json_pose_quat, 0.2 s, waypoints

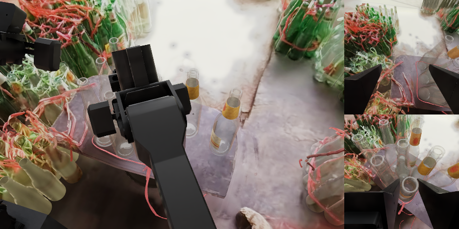R 294 -27 242, 57 39 -73, 56 -83 0, 26. L 357 233 282, 76 0 -65, 2 -100 1, 86. Camera -13 -195 696, 55 16 -82, 29 -96 0
{"right": {"position": [0.294, -0.027, 0.242], "rotation": [0.111, -0.888, -0.273, -0.353], "gripper": 0.026}, "left": {"position": [0.357, 0.233, 0.282], "rotation": [0.002, 0.909, 0.010, 0.417], "gripper": 0.086}}

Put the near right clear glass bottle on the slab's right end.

{"right": {"position": [0.294, -0.029, 0.246], "rotation": [0.107, -0.888, -0.273, -0.354], "gripper": 0.000}}
